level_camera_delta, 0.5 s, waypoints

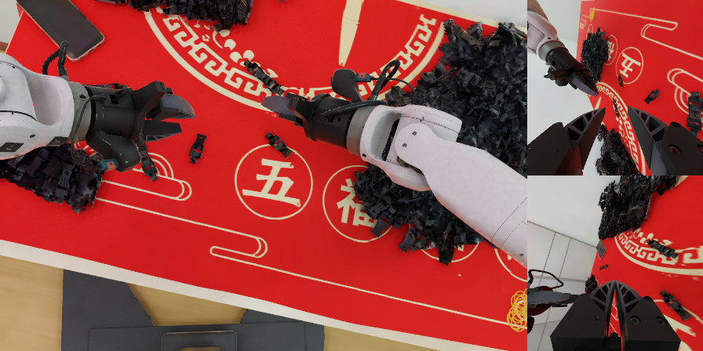R 99 709 313, -74 51 44, 61 79 10, 0. L -38 678 270, 74 63 22, -58 77 -26, 46. Camera 846, 12 96 27, 99 -13 0

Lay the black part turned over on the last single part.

R510526498515478460538 L499499501500500500502
